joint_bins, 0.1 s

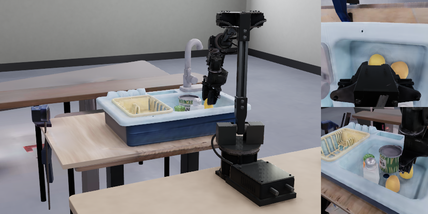R joints -20 2 23 5 52 67, 319 -103 83, 24 0 -97, -97 2 -24, 23. Camera -860 599 450, 87 -40 -28, -42 -91 0

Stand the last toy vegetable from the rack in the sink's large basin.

128 129 128 128 127 128 78
